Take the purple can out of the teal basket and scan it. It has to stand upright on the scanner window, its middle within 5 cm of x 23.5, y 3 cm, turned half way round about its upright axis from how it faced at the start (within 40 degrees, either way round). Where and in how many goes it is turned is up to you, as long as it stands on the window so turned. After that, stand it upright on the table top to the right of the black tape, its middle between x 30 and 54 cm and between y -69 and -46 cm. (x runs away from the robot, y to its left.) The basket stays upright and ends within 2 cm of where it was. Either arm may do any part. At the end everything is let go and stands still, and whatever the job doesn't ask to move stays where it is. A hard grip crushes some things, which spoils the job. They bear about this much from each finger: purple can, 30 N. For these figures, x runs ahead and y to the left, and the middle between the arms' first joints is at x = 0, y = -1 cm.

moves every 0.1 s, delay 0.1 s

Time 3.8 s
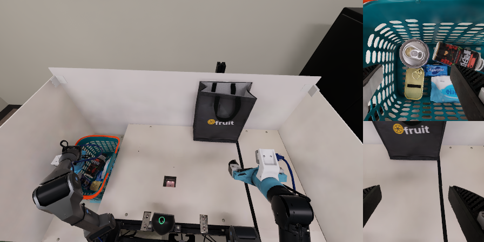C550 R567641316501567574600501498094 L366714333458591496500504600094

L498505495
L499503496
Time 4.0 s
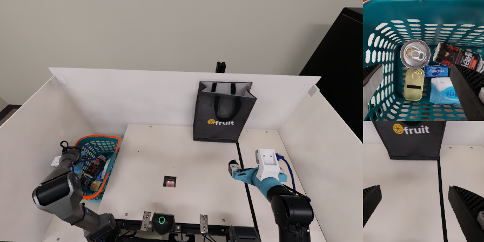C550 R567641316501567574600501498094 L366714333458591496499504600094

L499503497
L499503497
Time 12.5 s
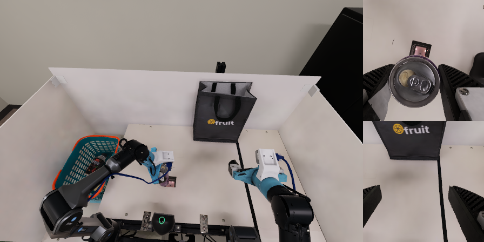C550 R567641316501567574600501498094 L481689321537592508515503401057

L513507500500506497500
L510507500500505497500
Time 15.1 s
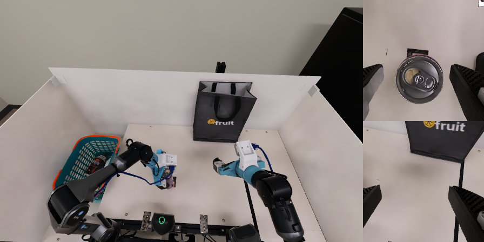C550 R548650325481573565597502526094 L482689321542590506508503400093

R476513509498492498500 L484466500504494496500
R475513508498492498500 L481473501503492496500
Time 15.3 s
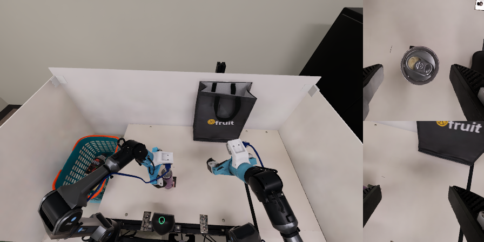C550 R543652326478575563595502531094 L479684321544589509511505401093

R470515507497490498500 L477477501503489495500
R464518505497489498500 L471480500502486495500
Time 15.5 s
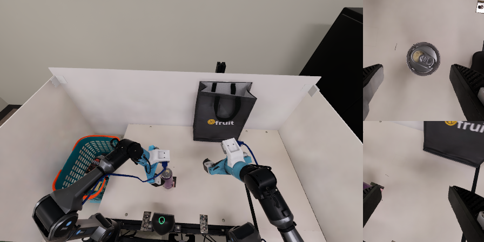C550 R539653327476575561594502535094 L477682322546588512516506401093

R461520503497488498500 L470484499501485495500
R461521500497488498500 L469488498500485496500
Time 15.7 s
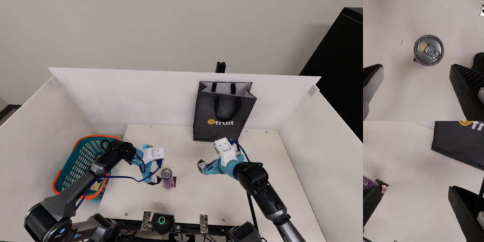C550 R531659328471578555590502543094 L471679323547586518526506404093

R462520498498488497500 L469490498500485496500
R463520496498489497500 L468492498501485496500
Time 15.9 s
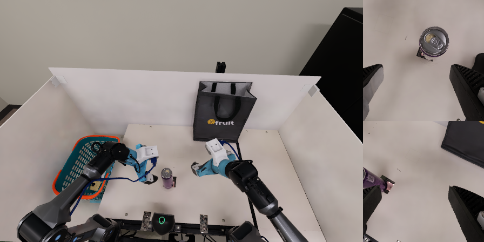C550 R526661327469579553588502548094 L467678323547586522532506406093

R463520494498489497500 L468493498502485496500
R463521492498489498500 L470494499502485496500
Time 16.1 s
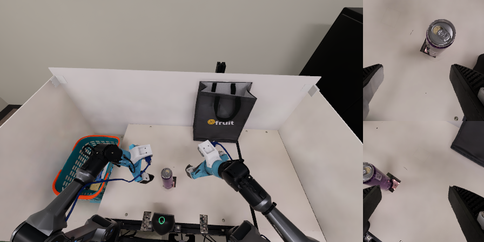C550 R518665325466581548583502555094 L460677323546584528543506410093

R464521490498489498500 L471494499502486496500
R465520488498489498500 L474494500502486496500
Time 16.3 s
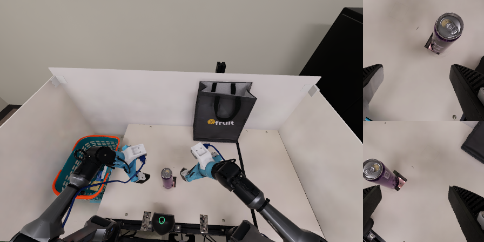C550 R512668323464582544579502561094 L456677323545583532551505414093

R468519487499490497500 L477494499502487497500
R479514491500494498500 L485495498501491498500
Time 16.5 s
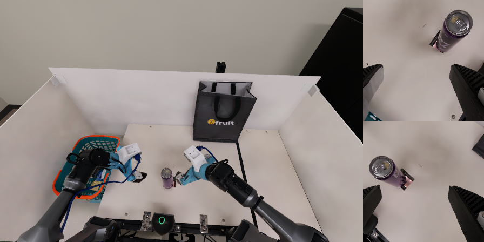C550 R507670321462583542576502565094 L453677324544582536556505417093

R483513492500495498500 L487496498501491498500
R484511493499495499500 L488496498500491498500
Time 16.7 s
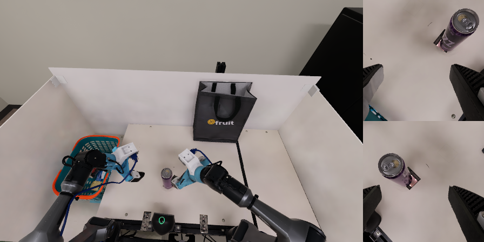C550 R504672319462583540574502567094 L451676324543582538560506420093

R485511494499495499500 L489496498500491498500
R487510494500496499500 L490496498499491498500
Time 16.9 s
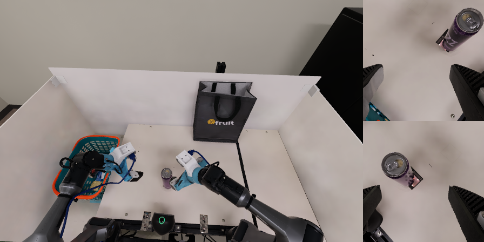C550 R502674318461584538572502569094 L449676324542581540564505424093

R488509493500497499500 L491497498498491499500
R490508494499497499500 L493497497498491499500
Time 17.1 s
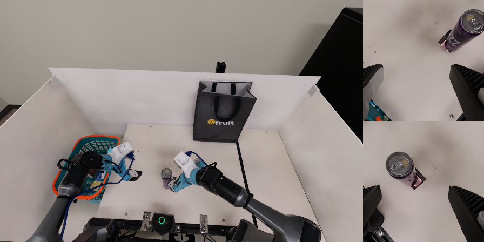C550 R500675316460584537571502571094 L448676324541582541568503427093

R492507496 L493497497498492500500
R494506499 L494497497499495500500
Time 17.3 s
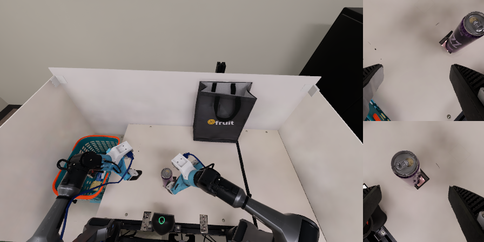C550 R499676316460584536570502571094 L448676324540582542570502429093

R494505498500498499500 L493497498500494500500
R494506498 L492497498500492500500
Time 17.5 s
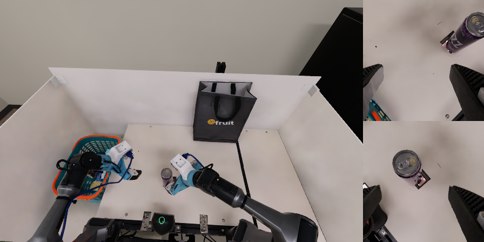C550 R498676315460585536569502572094 L447676324539582542573501431093

R493506497500498499500 L492497498500490500500
R495505499 L493498499501492500500
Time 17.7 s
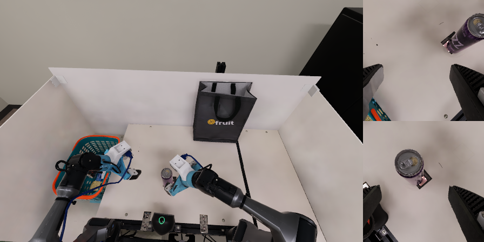C550 R497677315460585535569502573094 L446676323537582543575501434093

R497504501 L495497500501495501500
R499503502 L497497500502498501500
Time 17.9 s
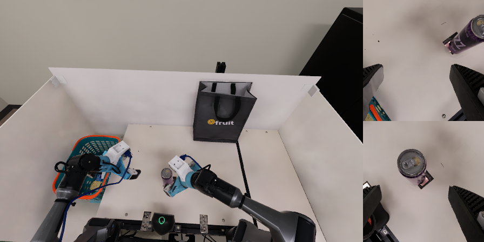C550 R496677314460585535568502573094 L446676323536582544577500437093

R499503502 L498497500
R499502502 L498496500
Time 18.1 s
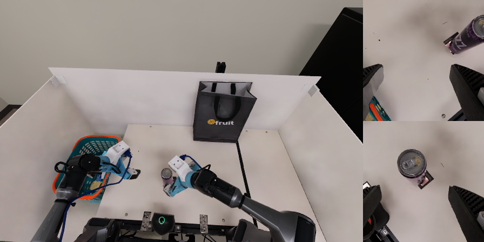C550 R496677314460585535568502573094 L445676323536582544578500437093

R499503502 L498497500
R500502501 L499497500
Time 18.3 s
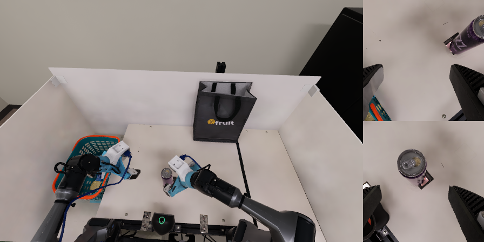C550 R496677315460585535568502573094 L445675323535582545578501437093

hold
hold
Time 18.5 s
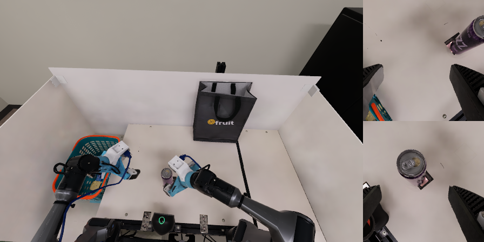C550 R496678315460585535568502573094 L445675323535582546578502437093

hold
hold
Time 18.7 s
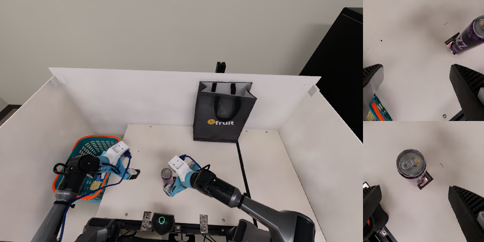C550 R496678315460585535568502573094 L445675323535582546578502437093

R490509503
R481518506
R477526510501500500494
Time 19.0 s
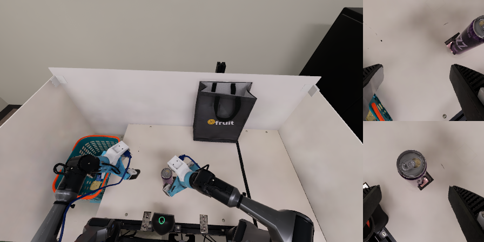C550 R494680316460585535568502573094 L445675323535582546578502437093

R479527512501500501494
R486518509501500501495
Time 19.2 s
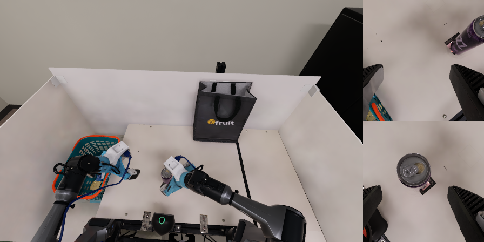C550 R490686318461585535568501573089 L445675323535582546578502437093

R489515508500500501494
R490514508500500501495
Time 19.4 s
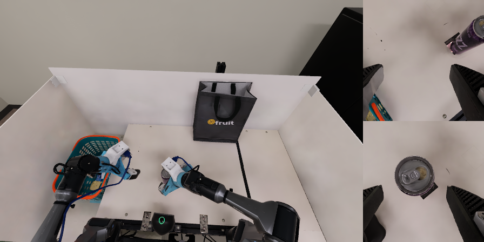C550 R488689319460585535568501574085 L445675323535582546578502437093

R491514508
R494513508
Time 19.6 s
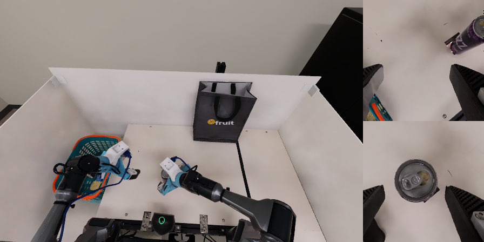C550 R486692320460585535567502574084 L445675323535582546578502437093

R496510508
R497508507
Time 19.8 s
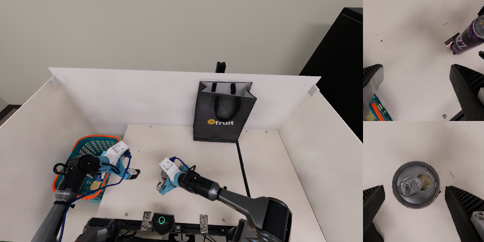C550 R485693320460585535567502574084 L445675323535582546578502437093

R497507506
R498504505
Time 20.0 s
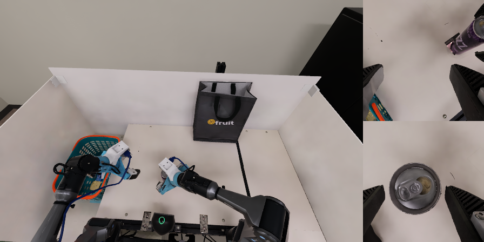C550 R485694321460585535567502574084 L445675323535582546578502437093

R498504505501501500494
R498505506501501500494
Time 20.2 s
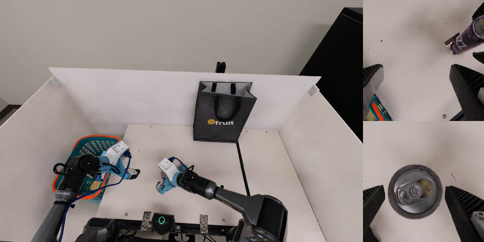C550 R484695321460585535567501574081 L445675323535582546578502437093

R498505505
R499504503
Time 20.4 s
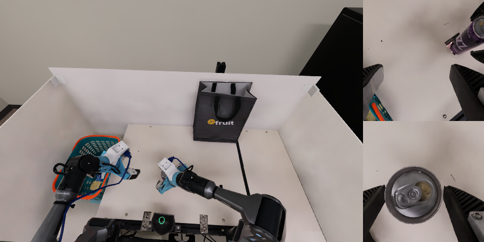C550 R484697322460585536568501574079 L445675323535582546578502437093

R500501502
R501500502500500500494
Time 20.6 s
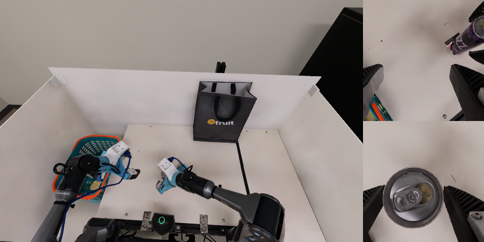C550 R483697322460585536568501574079 L445675323535582546578502437093

R501499502500500500494
R501499502500500500488
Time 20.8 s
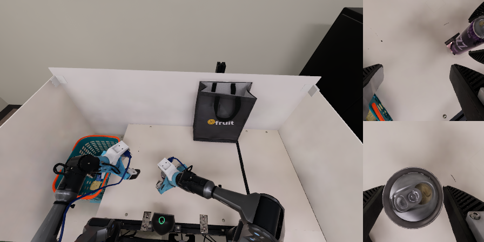C550 R483697322460585536568501574074 L445675323535582546578502437093

R501499502500500500488
R501499501500500500488
